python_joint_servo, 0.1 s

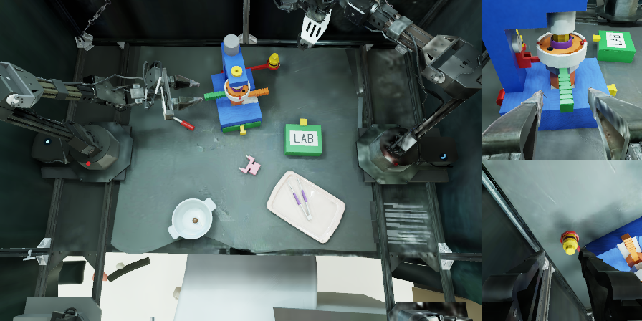R joints -49 4 2 5 72 -25, 300 -175 192, 9 20 -98, -91 40 0, 39. L joints 41 -11 69 37 -51 -18, 147 144 150, 21 -96 -21, -98 -21 0, 40. Camera -300 20 983, 27 -1 -96, 1 -100 1
right.servo_j([-0.847, 0.072, 0.032, 0.095, 1.249, -0.433])
right.gripper.move(0.039)
left.servo_j([0.720, -0.196, 1.212, 0.643, -0.896, -0.312])
left.gripper.move(0.040)

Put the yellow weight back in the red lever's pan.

right.servo_j([-0.851, 0.082, 0.043, 0.095, 1.252, -0.433])
right.gripper.move(0.040)
